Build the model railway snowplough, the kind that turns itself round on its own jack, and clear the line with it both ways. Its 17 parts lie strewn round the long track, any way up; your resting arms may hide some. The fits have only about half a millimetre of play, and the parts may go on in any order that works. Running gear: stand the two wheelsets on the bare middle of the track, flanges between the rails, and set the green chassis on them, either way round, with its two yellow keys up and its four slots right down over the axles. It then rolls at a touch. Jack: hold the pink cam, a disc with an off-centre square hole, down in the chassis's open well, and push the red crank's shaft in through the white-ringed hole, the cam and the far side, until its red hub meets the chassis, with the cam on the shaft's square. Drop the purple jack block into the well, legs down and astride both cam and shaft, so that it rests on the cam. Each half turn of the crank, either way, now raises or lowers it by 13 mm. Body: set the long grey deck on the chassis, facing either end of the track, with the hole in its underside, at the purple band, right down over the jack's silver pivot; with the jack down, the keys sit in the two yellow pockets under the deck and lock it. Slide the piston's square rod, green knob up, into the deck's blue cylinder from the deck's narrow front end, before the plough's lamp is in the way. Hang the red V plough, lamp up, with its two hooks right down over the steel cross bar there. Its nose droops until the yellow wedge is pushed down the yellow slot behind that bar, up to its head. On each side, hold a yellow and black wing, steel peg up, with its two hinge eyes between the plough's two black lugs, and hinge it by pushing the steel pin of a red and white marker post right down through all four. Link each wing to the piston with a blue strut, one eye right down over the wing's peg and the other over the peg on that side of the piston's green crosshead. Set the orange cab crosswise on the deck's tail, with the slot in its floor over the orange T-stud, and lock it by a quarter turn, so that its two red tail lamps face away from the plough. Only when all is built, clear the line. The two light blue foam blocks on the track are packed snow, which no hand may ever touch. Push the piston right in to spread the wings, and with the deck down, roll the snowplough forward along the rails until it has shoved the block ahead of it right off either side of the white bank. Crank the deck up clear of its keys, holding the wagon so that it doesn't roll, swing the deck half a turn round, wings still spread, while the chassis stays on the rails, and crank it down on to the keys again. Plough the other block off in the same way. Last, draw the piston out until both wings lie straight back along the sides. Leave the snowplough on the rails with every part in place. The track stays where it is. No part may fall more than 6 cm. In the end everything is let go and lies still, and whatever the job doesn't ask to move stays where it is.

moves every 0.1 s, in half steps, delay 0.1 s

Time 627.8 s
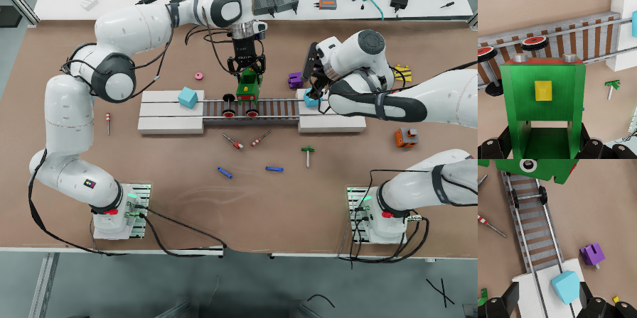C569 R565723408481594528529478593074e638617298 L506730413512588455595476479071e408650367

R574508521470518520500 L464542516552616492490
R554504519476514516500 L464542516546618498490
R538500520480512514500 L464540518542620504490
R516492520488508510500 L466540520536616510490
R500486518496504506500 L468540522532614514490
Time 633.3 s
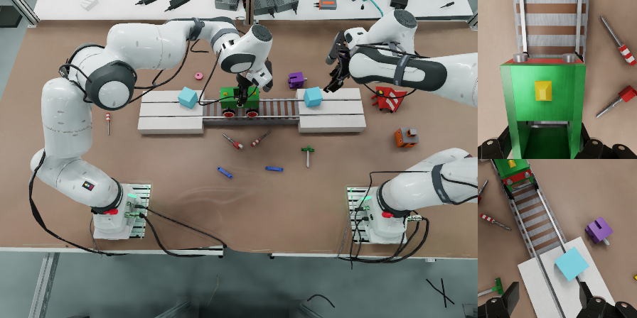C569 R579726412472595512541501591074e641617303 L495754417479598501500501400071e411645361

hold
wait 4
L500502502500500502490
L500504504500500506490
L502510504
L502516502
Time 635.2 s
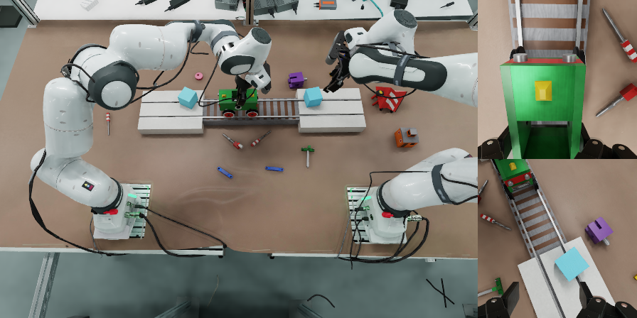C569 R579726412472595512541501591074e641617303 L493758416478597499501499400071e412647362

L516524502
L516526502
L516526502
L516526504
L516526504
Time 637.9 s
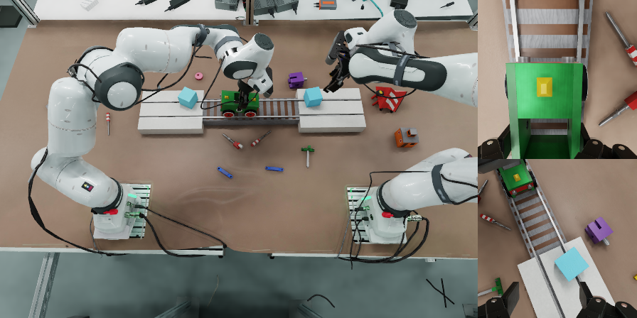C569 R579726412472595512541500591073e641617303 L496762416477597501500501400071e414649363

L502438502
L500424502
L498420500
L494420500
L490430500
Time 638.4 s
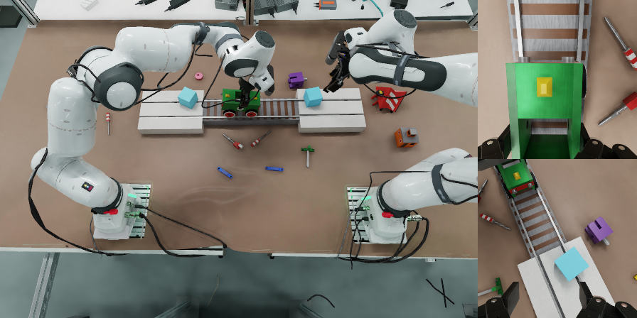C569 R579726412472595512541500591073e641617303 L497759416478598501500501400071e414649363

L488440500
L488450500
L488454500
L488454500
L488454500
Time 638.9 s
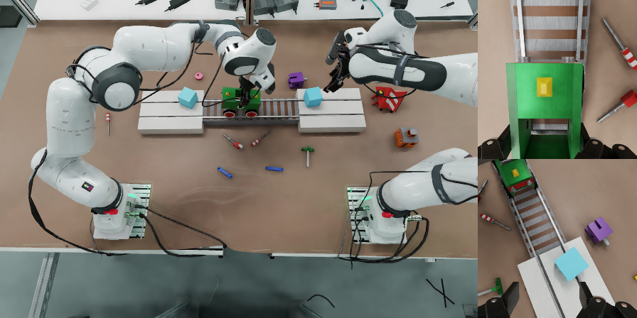C569 R579726412472595512541500591073e641617303 L497757416478597502500502400071e413648362

L490458500
L492466500
L496482500
L498500496
L500512490
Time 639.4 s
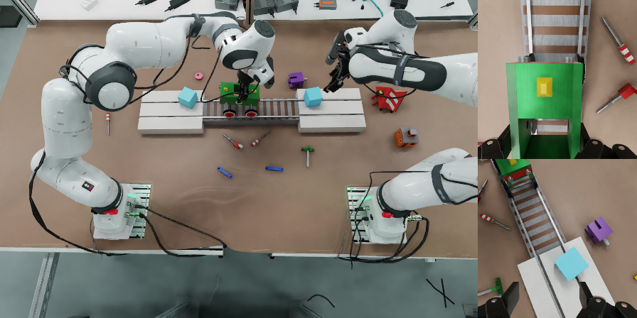C569 R579726412472595512541500591073e641617303 L496749418478598502501502400071e411645360

L502518490
L504516492
L504512496
L506508500
L506504502
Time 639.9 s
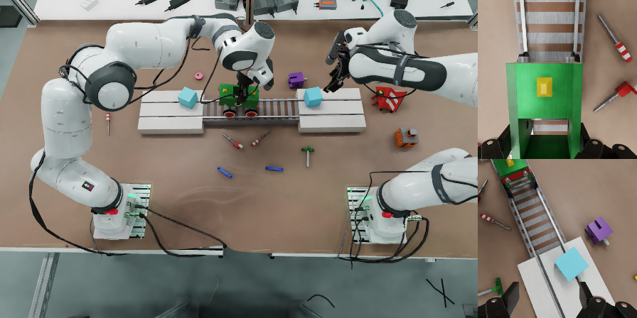C569 R579726412472595512541500591073e641617303 L495751416477597501500501400071e411645360

L506502504
L506500504
L506500504
L506500504
L504500504
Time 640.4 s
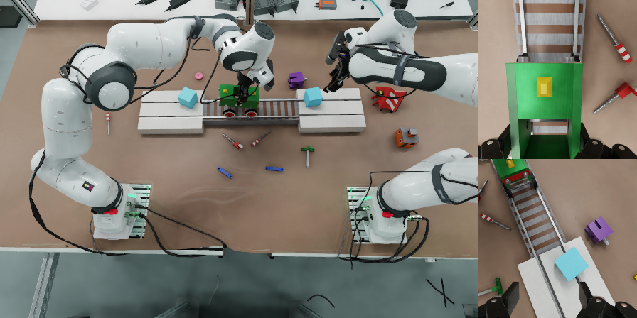C569 R579726412472595512541500591073e641617303 L495751416478597501500501400071e411645360

L502500504
hold
hold
hold
hold
hold
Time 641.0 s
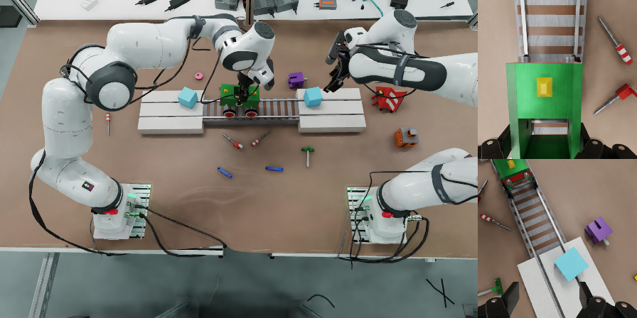C569 R579726412472595512541500591073e641617303 L496751416478598501500501400071e411645361

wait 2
L498494500500500488490
L498490500500500474490
L496486498498500468490
L482482492498502468490
L470480486500502480490
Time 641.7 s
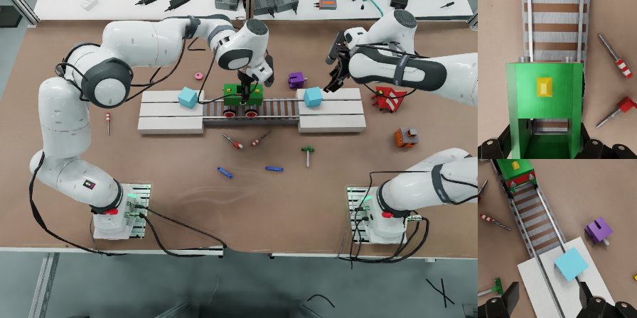C569 R579726412472595512541500591073e641617303 L499752418490600500501500400071e408644362

L470482482502502490490
L476486478
L486488478
L490490480
L488490486
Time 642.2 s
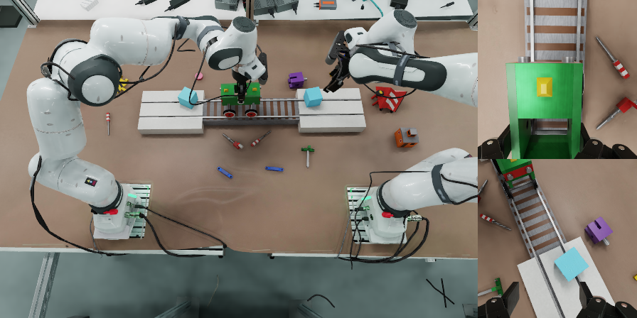C569 R579726412472595512541500591073e641617303 L497750418497600500501500400071e403640360

L488494492
L490496500
L494498504
L498502506
L502504504
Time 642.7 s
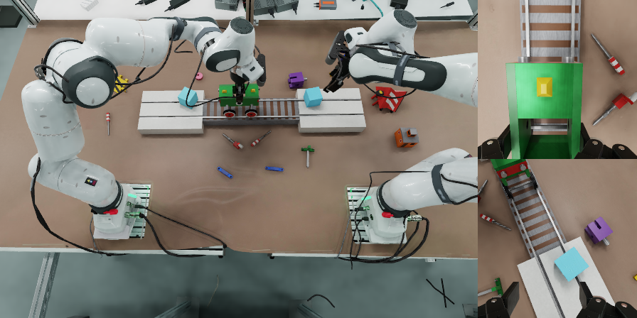C569 R579726412472595512541500591073e641617303 L495749416497600501500501400071e402637358

L504504502
L506504502
L506502502
L506512502
L506520502
L506526502
L506530502
L506524502
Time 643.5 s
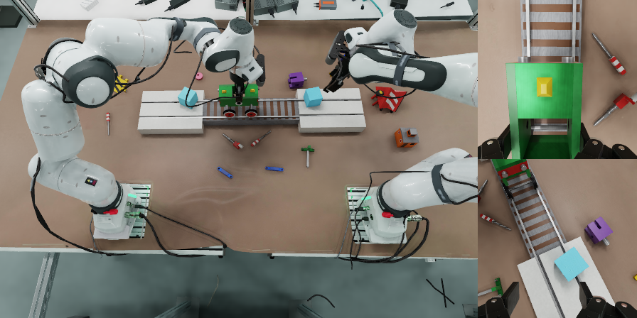C569 R579726412472595512541500591073e641617303 L495750416497600500500500400071e402637358

L506518502
L506512504
L506508504
L506508504
L506508504
L506506504
L506506504
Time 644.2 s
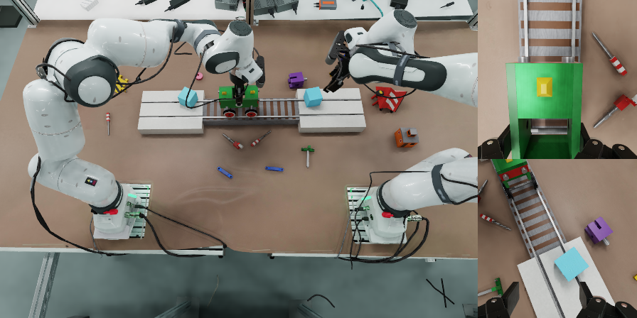C569 R579726412472595512541500591073e641617303 L495752416498600500501500400071e402638359

L504504504
L504502506
L502498508
L502498506
L500498504
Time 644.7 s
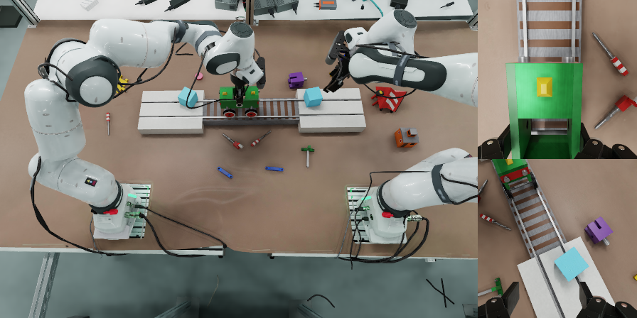C569 R579726412472595512541500591073e641617303 L496753416497600500500500400071e403639359

hold
hold
hold
hold
L498500496
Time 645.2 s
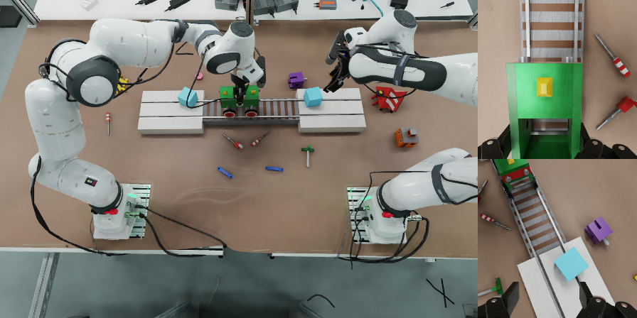C569 R579726412472595512541500591073e641617303 L496753417497600501500501400071e403639359

L496500496
L496500496
L496500496
L496500496
L496500496
L498500496
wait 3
L498502498
L500502500
L500508500
L500512502
L502514502
L504518502
L504520504
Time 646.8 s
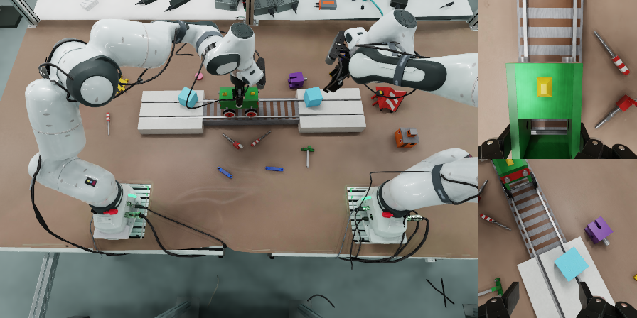C569 R579726412472595512541500591073e641617303 L495754416496600500500500400071e403639360

L506520504
L506522504
L508524504
L508524504
L508522502
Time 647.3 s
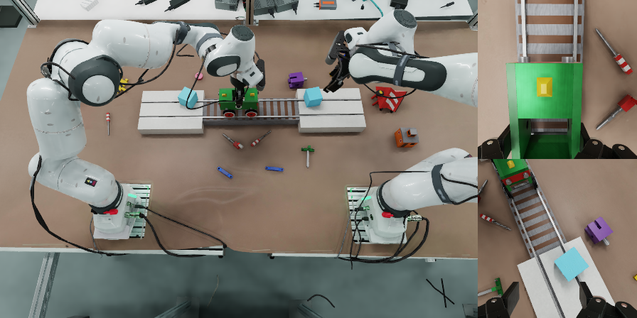C569 R579726412472595512541500591073e641617303 L495756416496600500500500400071e403640361

L508520502
L508518502
L508516502
L508516502
L508516502
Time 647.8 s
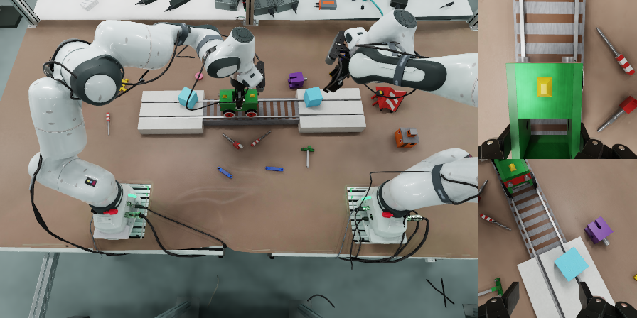C569 R579726412472595512541500591073e641617303 L495758416496600500500500400071e404641361

L508516502
L506516502
L506516502
L506516502
L506520502
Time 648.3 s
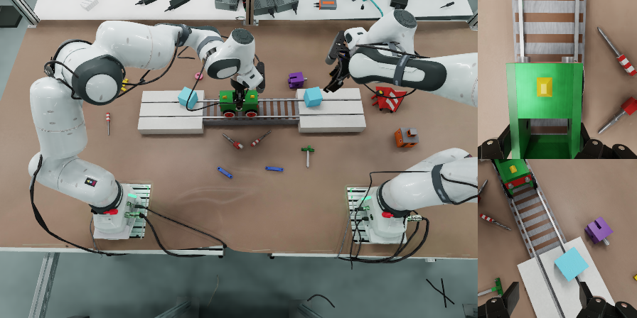C569 R579726412472595512541500591073e641617303 L495760416496600500500500400071e404642362

L508522502
L508520502
L506520502
L506522502
L506522504
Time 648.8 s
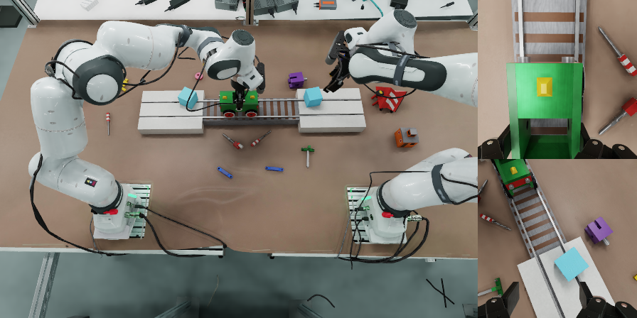C569 R579726412472595512541500591073e641617303 L495761416496600500500500400071e404642362

L506524504
L506524504
L506526504
L504526504
L504524504
L504524504
L504524504
L502522504
L500518502
L498510502
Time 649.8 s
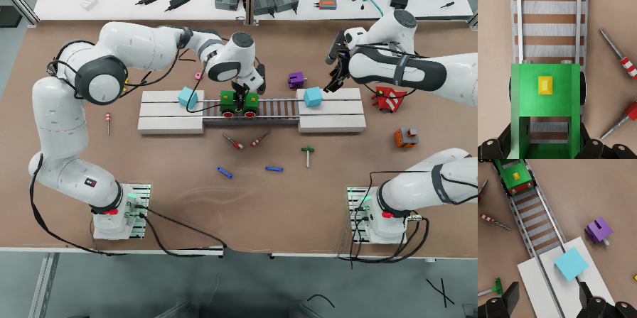C569 R579726412472595512541500591073e641617303 L496763416497600501501501400071e405643363

L500500500
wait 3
L498484500
L498468500
L496452502
L496438502
L496430502
L494424500498500502490
L494426500
L496432500
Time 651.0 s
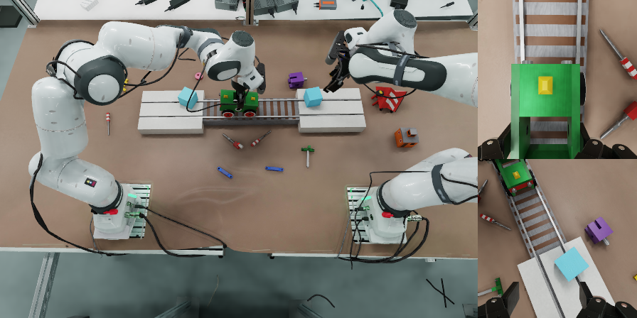C569 R579726412472595512541500591073e641617303 L496761416496600501501501400071e405642362

L498438500
L498444500
L498446500
L498446500
L498452500
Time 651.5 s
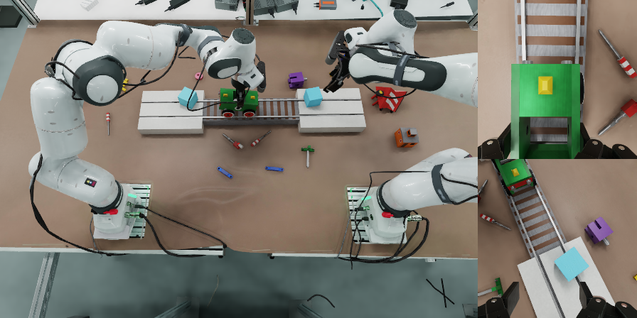C569 R579726412472595512541500591073e641617303 L496758416496600500501500400071e404641361

L496464500
L496482500
L496498498
L498508494
L500512490
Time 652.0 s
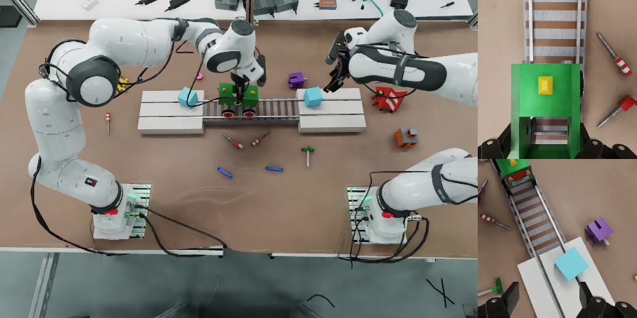C569 R579726412472595512541500591073e641617303 L495752418496600501501501400071e403639359

L502512490
L504510492
L504508494
L504506498
L504504500
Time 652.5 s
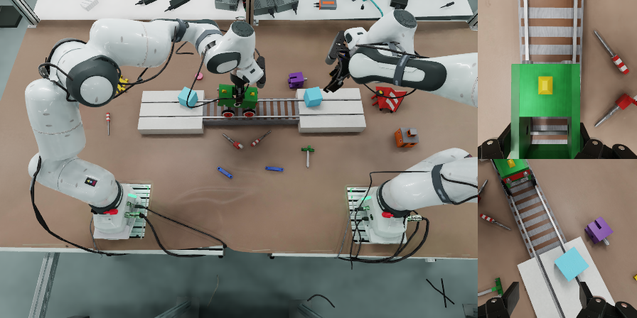C569 R579726412472595512541500591073e641617303 L495753416496600500501500400071e403639359

L504502502
L504500502
L504500504
L504500504
L504502504502500488490
L502504502502500476490
L498506500502500472490
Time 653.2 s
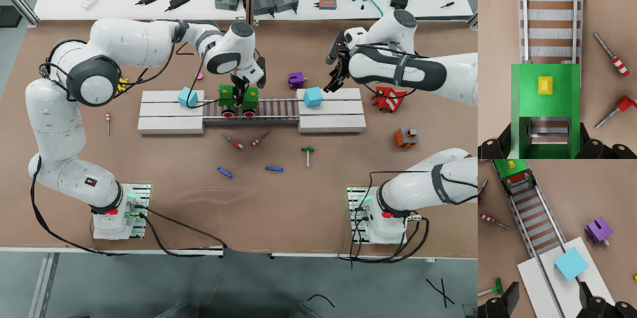C569 R579726412472595512541500591073e641617303 L496753416498600500501500400071e402639360

L484506498502500474490
L476500494504500484490
L474496494504500494490
L476494494
L482494496
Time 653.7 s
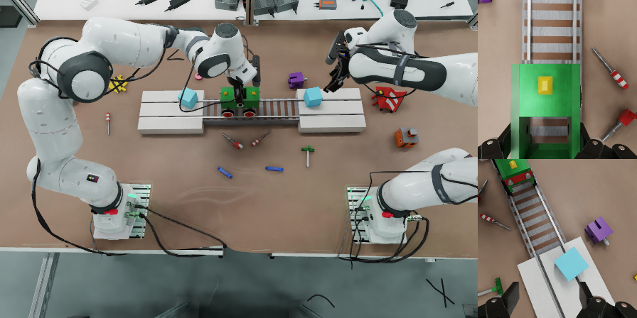C569 R579726412472595512541500591073e641617303 L497755417512599499501499400071e398638361

L486492496
L488492498
L488490498
L488490498
L490492500
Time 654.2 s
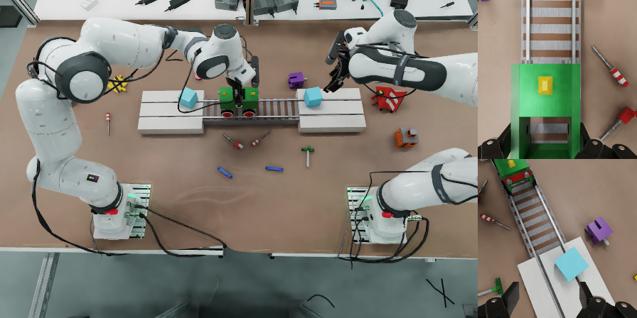C569 R579726412472595512541500591073e641617303 L496755416512599500500500400071e397637360

L494496500
hold
L502504502
L504506502
L504504502
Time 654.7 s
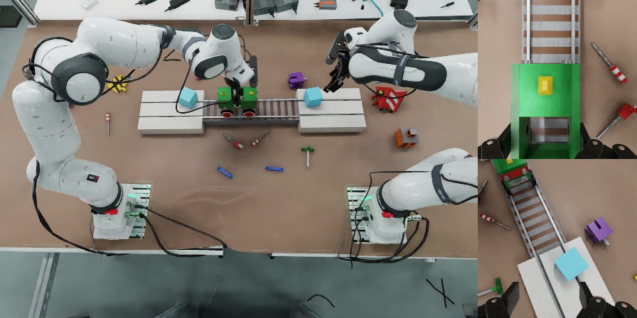C569 R579726412472595512541500591073e641617303 L495753416512599501501501400071e397635358

L506504502
L506504500
L506504500
L508504500498500498490
L510506500498500496490
L510506500
L508506500
L504506500
L504506500
